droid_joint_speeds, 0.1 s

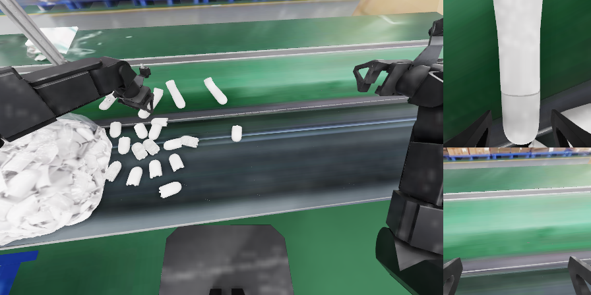R joints -13 25 -15 -111 -30 5 61, 591 -367 226, 93 2 -38, 3 -100 1, 99. L joints 62 -42 -80 68 76 8 -68, 645 303 31, 11 -4 -99, -33 -95 0, 55. Torso joints 100. Base. Camera 219 23 488, 50 0 -87, 0 -100 0

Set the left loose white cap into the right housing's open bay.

[0.00, 0.00, 0.00, 0.00, 0.00, 0.00, 0.00, 0.01, 0.00, 0.00, 0.00, 0.07, 0.00, 0.12, -0.14, 0.43, 0.000, 0.000, 0.000, 0.00]
